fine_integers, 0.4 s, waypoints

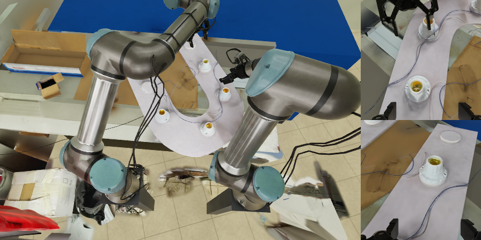R 579 -190 86, 40 47 -79, 76 -65 0, 88. L 712 -38 177, -27 -28 -92, -62 78 -6, 87. Camera -144 39 942, 46 0 -89, 5 -100 2
57942,-18979,8614,-24832,-11515,-8530,8760,71167,-3767,17726,9032,-26270,2572,8741

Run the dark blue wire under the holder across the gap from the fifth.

57951,-18980,8624,-24826,-11547,-8507,8760,72110,-6647,12427,9675,-25249,2204,8742
